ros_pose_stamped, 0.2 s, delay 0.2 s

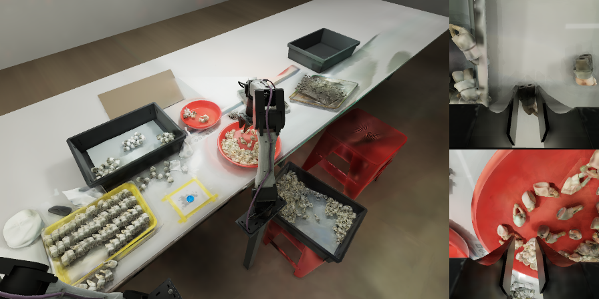R 346 -480 54, 13 -9 -99, -99 8 -14, 28. L 318 547 20, 44 -2 -90, -1 -100 1, 23. Camera -211 120 837, 50 -42 -76, -65 -76 0
right_pose: {position: {x: 0.3465, y: -0.4800, z: 0.0543}, orientation: {x: -0.674, y: 0.735, z: -0.076, w: 0.019}}
right_gripper: {position: 0.0278}
left_pose: {position: {x: 0.3176, y: 0.5469, z: 0.0203}, orientation: {x: 0.974, y: -0.001, z: 0.228, w: 0.008}}
left_gripper: {position: 0.0230}

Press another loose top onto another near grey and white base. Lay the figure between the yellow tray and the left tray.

right_pose: {position: {x: 0.3307, y: -0.4690, z: 0.0513}, orientation: {x: -0.675, y: 0.736, z: -0.040, w: 0.012}}
right_gripper: {position: 0.0265}
left_pose: {position: {x: 0.3177, y: 0.5468, z: 0.0203}, orientation: {x: 0.974, y: -0.001, z: 0.228, w: 0.008}}
left_gripper: {position: 0.0000}
